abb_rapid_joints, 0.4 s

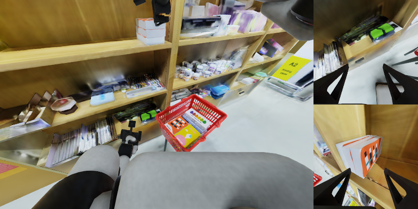R joints -103 14 -61 -67 5 29 -43, 676 68 128, 81 25 -53, 51 15 85, 87. L joints 45 20 4 -136 -4 39 1, 400 247 -494, 75 13 -64, 0 -98 -20, 89. Torso joints 571. Base. Camera 66 60 138, 70 1 -72, 1 -100 0
T_ROB_R: MoveAbsJ [-102.8,13.8,-60.8,-66.6,4.8,29.4,-43.4], vmax, fine, tool0;
T_ROB_R: g_MoveTo 87.4;
T_ROB_L: MoveAbsJ [45.1,19.8,4.1,-136.4,-4.3,38.8,0.7], vmax, fine, tool0;
T_ROB_L: g_MoveTo 89.4;
Set_torso [571.2];
Set_base [0.0,0.0,0.0];

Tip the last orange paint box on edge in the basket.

T_ROB_R: MoveAbsJ [-105.4,18.0,-61.9,-72.2,7.8,31.4,-43.4], vmax, fine, tool0;
T_ROB_R: g_MoveTo 87.6;
